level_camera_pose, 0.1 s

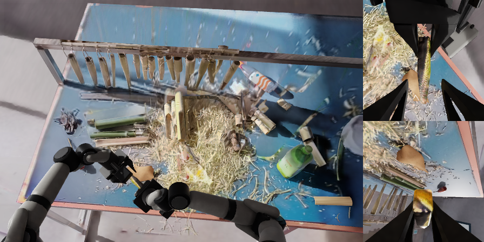R -141 1062 318, -38 75 54, -66 19 -72, 22. L -190 1024 351, 50 84 -22, -65 19 -74, 49. Camera 1220, 0 87 49, 100 0 0
R465765329462575554434519428022 L452756338550584478435519426049

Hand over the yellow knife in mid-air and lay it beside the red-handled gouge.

R465765329462575555434519428001 L453758337550584478435519427050
